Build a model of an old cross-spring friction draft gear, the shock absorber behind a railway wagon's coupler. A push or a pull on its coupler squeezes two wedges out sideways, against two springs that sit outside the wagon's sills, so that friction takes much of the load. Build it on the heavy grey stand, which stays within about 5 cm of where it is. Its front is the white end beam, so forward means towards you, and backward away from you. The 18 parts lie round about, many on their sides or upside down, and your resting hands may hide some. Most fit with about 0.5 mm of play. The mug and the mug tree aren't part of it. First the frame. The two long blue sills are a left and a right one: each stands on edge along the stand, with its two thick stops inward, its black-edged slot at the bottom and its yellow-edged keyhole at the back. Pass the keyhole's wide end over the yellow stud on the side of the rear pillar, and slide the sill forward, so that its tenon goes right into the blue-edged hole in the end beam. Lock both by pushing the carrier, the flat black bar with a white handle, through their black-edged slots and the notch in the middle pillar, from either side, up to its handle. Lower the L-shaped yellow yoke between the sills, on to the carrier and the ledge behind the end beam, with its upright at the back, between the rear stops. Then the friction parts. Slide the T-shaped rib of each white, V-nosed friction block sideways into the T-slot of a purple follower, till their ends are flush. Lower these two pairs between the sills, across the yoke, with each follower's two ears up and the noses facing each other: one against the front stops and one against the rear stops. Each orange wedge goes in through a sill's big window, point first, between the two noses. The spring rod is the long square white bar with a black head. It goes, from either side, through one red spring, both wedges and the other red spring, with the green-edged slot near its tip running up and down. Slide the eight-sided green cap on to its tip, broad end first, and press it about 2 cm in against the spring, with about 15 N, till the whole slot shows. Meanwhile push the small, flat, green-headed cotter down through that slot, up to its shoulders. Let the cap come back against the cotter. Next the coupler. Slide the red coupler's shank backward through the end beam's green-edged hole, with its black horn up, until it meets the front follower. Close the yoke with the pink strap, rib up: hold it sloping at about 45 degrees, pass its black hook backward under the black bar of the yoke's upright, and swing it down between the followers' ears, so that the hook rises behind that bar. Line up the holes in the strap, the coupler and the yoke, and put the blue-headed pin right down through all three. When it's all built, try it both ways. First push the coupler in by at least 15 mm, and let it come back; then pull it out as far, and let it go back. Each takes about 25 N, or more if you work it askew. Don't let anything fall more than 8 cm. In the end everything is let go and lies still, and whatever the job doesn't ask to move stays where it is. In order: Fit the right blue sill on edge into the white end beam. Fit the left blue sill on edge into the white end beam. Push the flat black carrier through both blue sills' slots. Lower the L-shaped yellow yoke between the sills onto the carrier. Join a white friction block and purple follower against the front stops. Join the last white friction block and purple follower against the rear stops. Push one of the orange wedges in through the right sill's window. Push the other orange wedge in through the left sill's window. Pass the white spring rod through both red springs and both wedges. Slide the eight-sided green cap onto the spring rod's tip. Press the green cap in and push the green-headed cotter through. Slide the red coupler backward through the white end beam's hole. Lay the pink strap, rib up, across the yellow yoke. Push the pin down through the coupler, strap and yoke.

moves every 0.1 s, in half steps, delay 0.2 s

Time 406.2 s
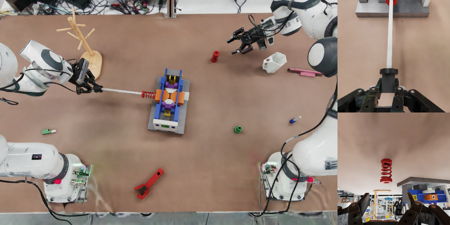C570 R580730433416550479524499403071e636629348 L404735372551586493487500401024e373590297

R495506509
R499510504
R501508503
R502506501
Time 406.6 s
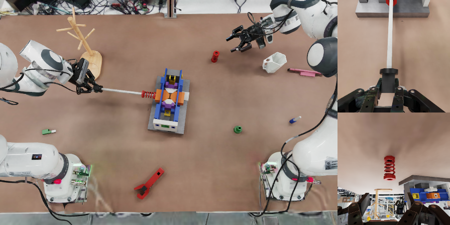C570 R578729435416550479523499403071e636630348 L404735372551586493487500401024e373590297

hold
hold
hold
R501498496
